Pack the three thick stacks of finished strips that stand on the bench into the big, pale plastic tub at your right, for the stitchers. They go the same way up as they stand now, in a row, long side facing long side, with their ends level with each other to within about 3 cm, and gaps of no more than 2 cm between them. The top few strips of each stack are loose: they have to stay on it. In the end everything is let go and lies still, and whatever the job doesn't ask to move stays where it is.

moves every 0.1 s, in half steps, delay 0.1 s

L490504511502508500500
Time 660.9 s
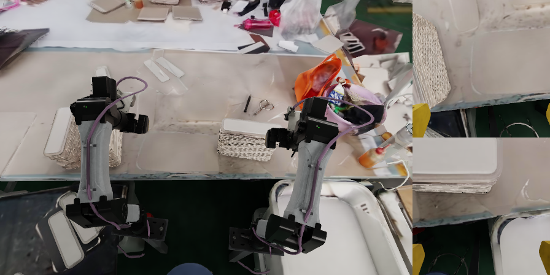C557 R577664350505590544600499492094 L441661362506588548600499490094

L478506520506516499500
L441502529510514499500
L412496535515510500500
L380496539517506502500
L363494539519504501500
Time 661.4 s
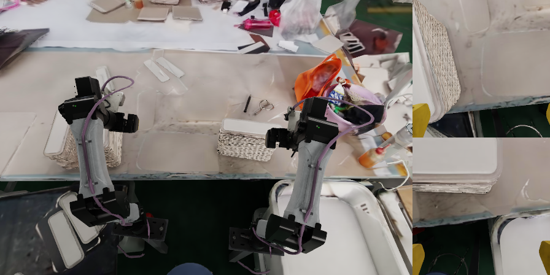C557 R577664350505590544600499492094 L429663364506587548600498492094

L354492541519504503500
L349490540519502503500
L348494543520502505500
L346496543522500505500
L347510549520500507500
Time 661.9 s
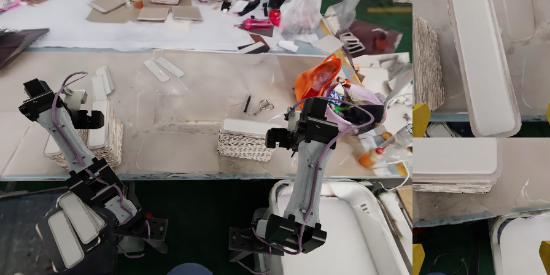C557 R577664350505590544600499492094 L395666368501585553600498502094

L346520553520498507500
L354538560518498508500
L361552562518498506500
L383558559516498504500
L400558554515496502500
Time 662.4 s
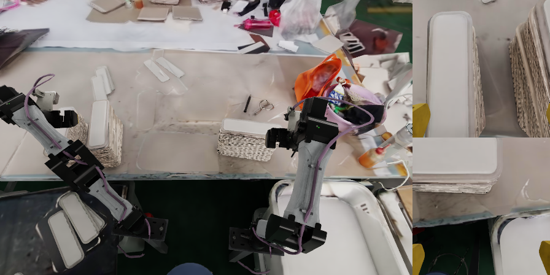C557 R577664350505590544600499492094 L365677376496582556600499509094

L428542543513498501500
L447526534513500501500
L467504525511502501500
L484492517511502501500
L497488511506502500500
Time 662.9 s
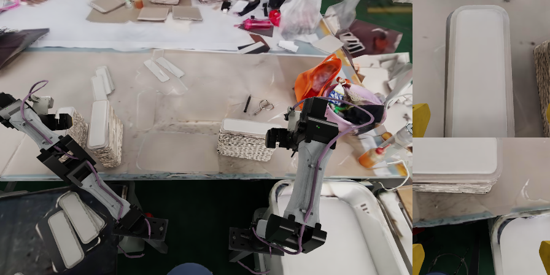C557 R577664350505590544600499492094 L354688381495582557599498511094

L504490507
L503490505
L503490505
L503490505
L503490505
L503490505
L503492505
L503492505
L503492503
L503494503
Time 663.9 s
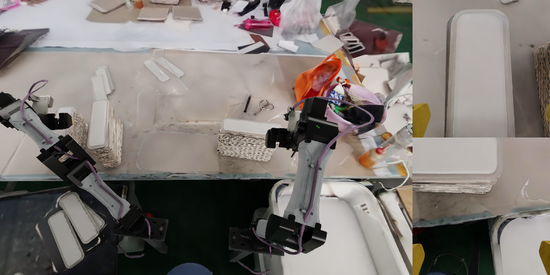C557 R577664350505590544600499492094 L354687382496581558599498511094

L502494501
L502494501
L502494501
L502494501
L502494501
L502494501
L502494501
L502494501
L500496500
L502496500
L500494500
L500494500
L490500502490498501500
L482508502480496501500
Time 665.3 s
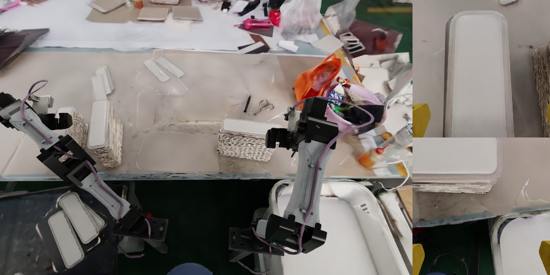C557 R577664350505590544600499492094 L354687382496581559599497511094

L473524507478496502500
L475562506475494498500
L486590502476496496500
L486592502480498501500
L487594499482498502500
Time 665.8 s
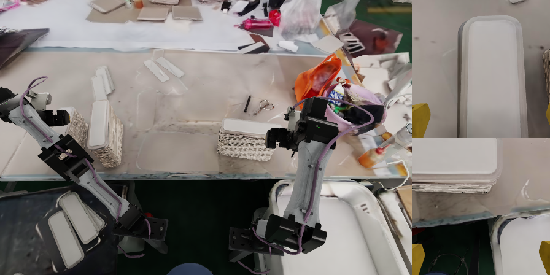C557 R577664350505590544600499492094 L351689385493584554599500512094

L487590499484500504500
L489582499486500503500
L491576498486502503500
L493552498488502503500
L495536497490502502500
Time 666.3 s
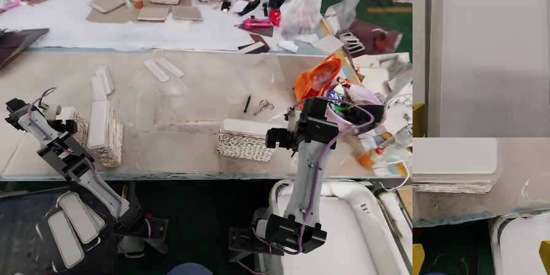C557 R577664350505590544600499492094 L351704384496588547599498512094

L495526495494500500500
L498524492493498498500
L498524492493498498500
L499522494493498498500
L499520494493500498500
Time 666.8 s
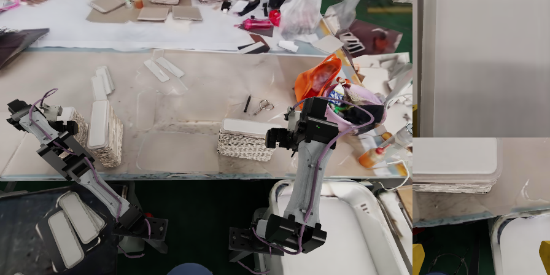C557 R577664350505590544600499492094 L352705384496588547599498512094

L497520495494500500500
L497520495494500500500
L499520496494500500500
L499520496493498498500
L497520495493498498500
L497518495494498500500
L497518495494500500500
L497518497494500500500
L497518495494500500500
L497518495494500500500
L494530491489498499500
L491540488485498500500
L491540488485498500500
L491540490485498498500
L497528495491500498500
L501514498497500497500
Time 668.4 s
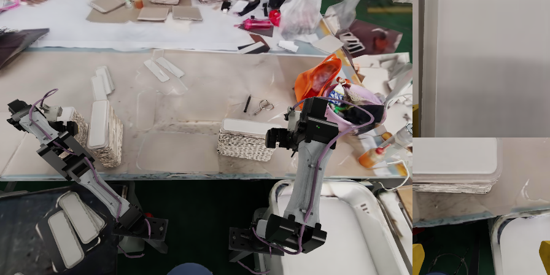C557 R577664350505590544600499492094 L351706383496589546599498513094

L501510498
L501512498
L502512500
L502512500
L502512500
L501512498
L501512498
L502512500
L502512500
L501512498
L501512498
L502512500
L502512500
L502512500498500499460
L501512498498500499460
L500512498498500499460
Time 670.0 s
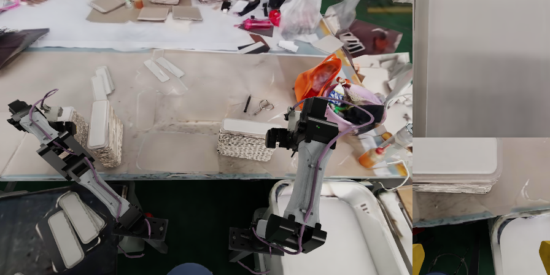C557 R577664350505590544600499492094 L351706383496589546599498513074

L500512498496500499460
L500512498496500499460
L500510498496500499460
L508486490494500493490
L518460483493502487490
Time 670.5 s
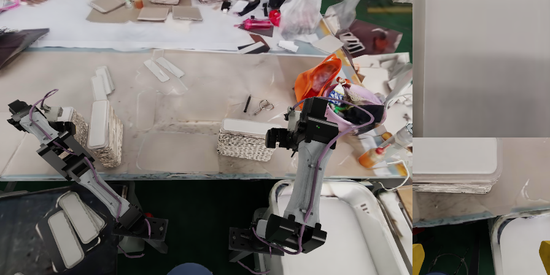C557 R577664350505590544600499492094 L351706383496589546599498513072

L511410485500498492490
L502368491508494500490
L499336471515480511490
L501322448517466518490
L518332417516454514490
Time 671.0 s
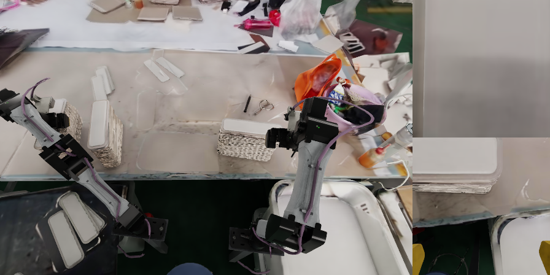C557 R577664350505590544600499492094 L352690382495588546598497517072

L530322399519446518490
L547324385517444516490
L558334378514444513490
L557338384514446515490
L556346389513448517490
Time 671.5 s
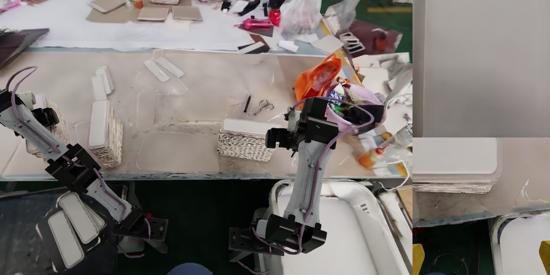C557 R577664350505590544600499492094 L361664362478586547589498546072

L566366419513464517490
L576372450514480523490
L601402493514504521490
L622428525511520518490
L639446553510532514490
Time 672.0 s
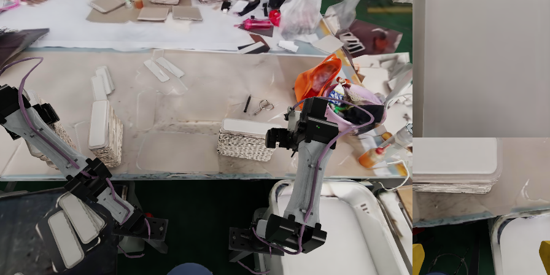C557 R577664350505590544600499492094 L378646351468583546582499558072

L639458562509536512490
L632462564509532512490
L625460563512528514490
L622458568518522514490
L621456570524514514490
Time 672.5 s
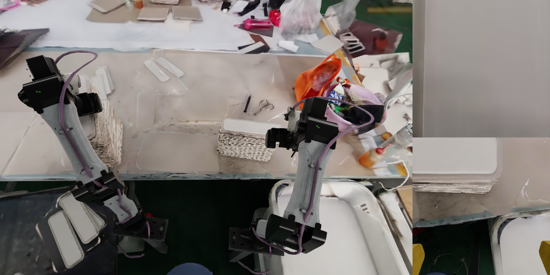C557 R577664350505590544600499492094 L411643365485583553596498530072

L624462567525506510490
L622466568529500509490
L626480575528496505490
L628494581526494504490
L628502581525492502490
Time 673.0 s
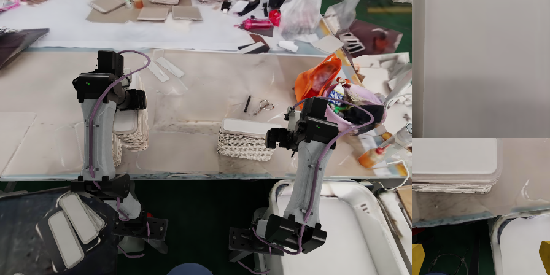C557 R577664350505590544600499492094 L445647374496584554599498511072

L629514587525490500490
L625538586522488498490
L622552582522486497490
L614564576522484497490
L612566575524484496490
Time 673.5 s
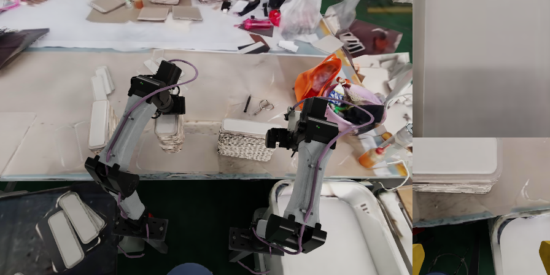C557 R577664350505590544600499492094 L476662382501587550600497504072

L599570574526486496490
L591572574526488496490
L560566567528490497490
L537556563530490496490
L514550554531490498490
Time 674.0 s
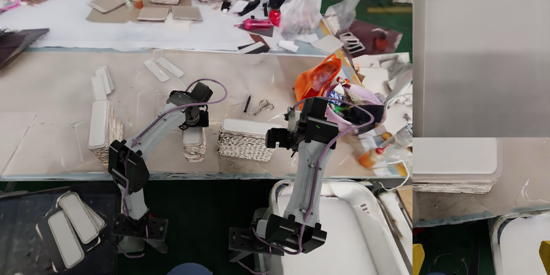C557 R577664350505590544600499492094 L495686385502589546600496503072

L505544550529490501490
L500532548527492501490
L497522546526492504490
L497510544526492504490
L498506540524492504490
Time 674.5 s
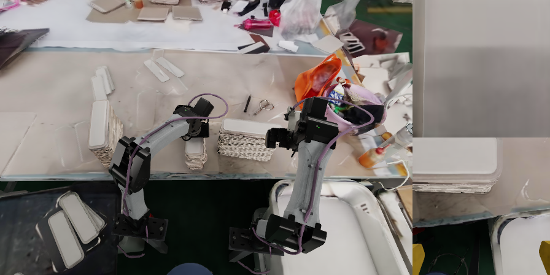C557 R577664350505590544600499492094 L496703385501589545600497503072

L491508531517492508490
L486512520509494510490
L486506510504496507490
L484506500499496504490
L485506500499496504490
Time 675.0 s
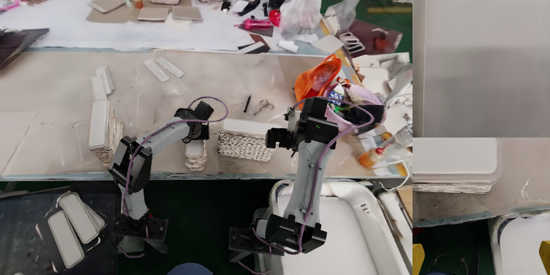C557 R577664350505590544600499492094 L496706385501589546600497503072

L485506500500496506490
L485504500500496506490
L485504500500496506490
L485504500500496506490
L485504500500496506490
L485504500500496506490
L485504500500496506490
L485504500499496504490
L485504500
L485504500
L485504500
L485504500
L494502500
L500500500
L498500500499498504524
L498500500499498504524
L498500500499498504521
hold
L503498505
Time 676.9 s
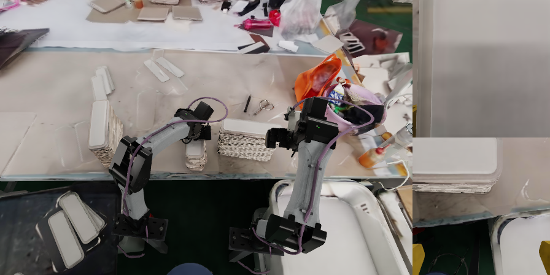C557 R577664350505590544600499492094 L495707385500589545600498505093

L505498505
L497484497495500512500
L488474486486500520500
L486444487488500518500
L487424481489502515500
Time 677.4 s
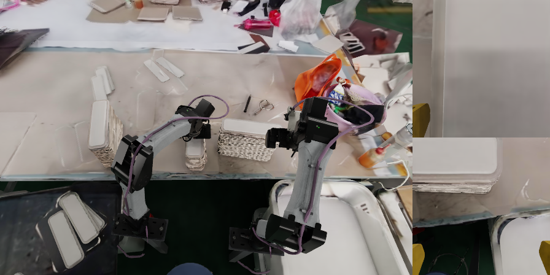C557 R577664350505590544600499492094 L494703385495590543600503506093

L486402487494504508500
L489388497495508505500
R492498508504510499500 L465408501502510500500
R486494516509520496500 L440434501505512497500
R449494527512520497500 L392470497503510497500
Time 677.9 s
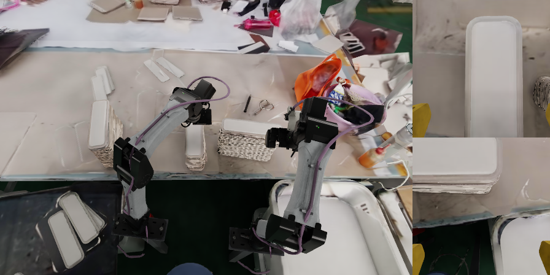C557 R576664351506589544600498490094 L492682387496588547600502505093

R422494534514516498500 L366472499509512496500
R389492549516512500500 L354470500515512494500
R373492561517512502500 L354470502517514494500
R360496566517510502500 L361474504517514496500
R359498569516510500500 L364480508517516496500
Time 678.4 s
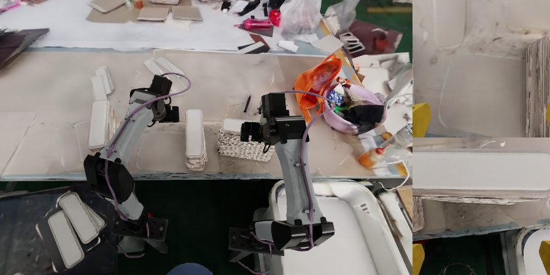C557 R553664358504587550600499494094 L458679386493588548599503510093

R356492567519510501500 L362482508517516496500
R356486566521508503500 L360480511518516498500
R353492572524504504500 L358478518518516499500
R351502579526500506500 L356476524520516499500
R365542586521496503500 L360478525518514499500
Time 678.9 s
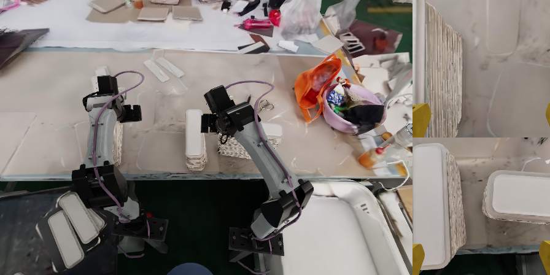C557 R519666369500583556600499501094 L422678384490586550598502517093

R379572591518494499500 L363480529518510499500
R406586584512494499500 L399482526516510500500
R424590573510492498500 L429480522516508500500
R447574553505494497500 L469478522515510500500
R464558536503494497500 L492478525515510500500
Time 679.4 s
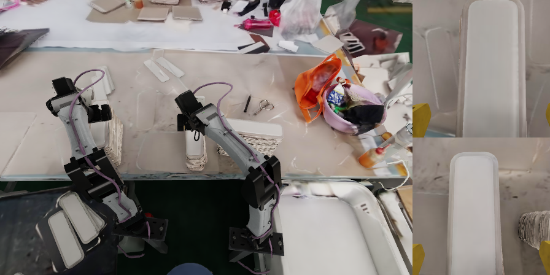C557 R498682383497581559600499507094 L395678383487585552597501524093

R478532520 L511476518515510500500
R489520507501498496500 L519476510516508498500
R494506501501500498500 L517476510514508498500
R500496500 L517476510514508498500
L515476511515508500500
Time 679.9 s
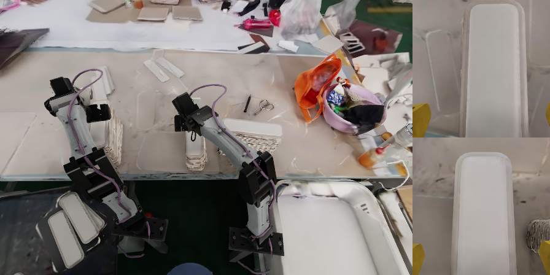C557 R495686386496580559600499508094 L395678384488584553597500523093

L515476511515508500500
L515476511515508500500
L513476511515508500500
L514478513514508498500
L511480512512506499500
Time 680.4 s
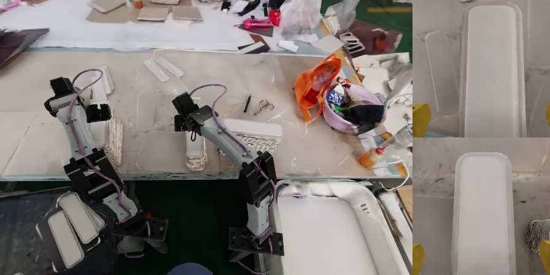C557 R495686386496580559600499508094 L396677384488583554598500522093

L509484510510506499500
R500504502 L508486508508504500500
R500504502 L508486508508504500500
R500504502 L508486508508504500500
L506486509508504500500
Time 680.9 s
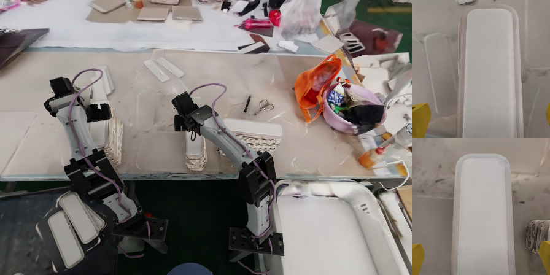C557 R495685386497580560600498507094 L396676384489583555598499522093

L506486509508504500500
L506486509508504500500
L508486508508506500500
L508486508508506500500
L506486509508504500500
L506486507506504500500
L506486507507504502500
L505488505507504502500
L505488505507504502500
L503488505506502500500
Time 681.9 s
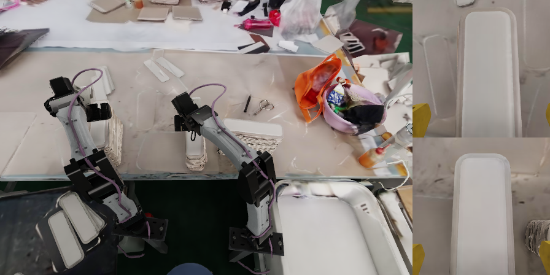C557 R496686386497580560600498508094 L396676384489582556598499521093

L505490505506504500500
L505490505504504501500
L505492505504504501500
L505490505504504501500
L505490505504504501500
L505490505504504501500
L505492505
L503492505
L503492505
L503490505
R495514505495502503500 L503502503494506500500
R492526510487502505500 L503514503481508499500
R493552512481504505500 L497520513477510500500
R496572507478504503500 L493530520475510498500
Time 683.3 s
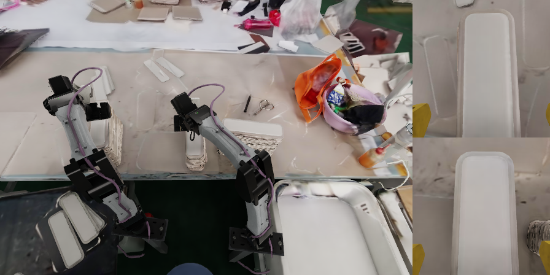C557 R494688387497581558600498508094 L396675385490583555598499519093

R501576506481504505500 L492560518479506499500
R502570508487504507500 L492576517484504500500
R503572503489504507500 L494584508486502502500
R502574501489504507500 L492588510488502501500
R504570499489504505500 L492588510488502501500
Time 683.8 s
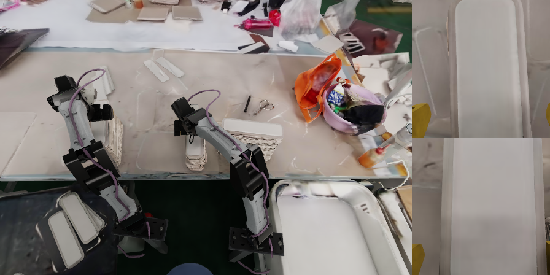C557 R494701388498586551600497508094 L396684387492588547599500517093

R506564499489504505500 L494586510488502501500
R505544497489504505500 L496578507488502501500
R505526497491504504500 L499572504487502499500
R505506495495502503500 L499552502492502500500
R506496490495502503500 L498538500492502500500
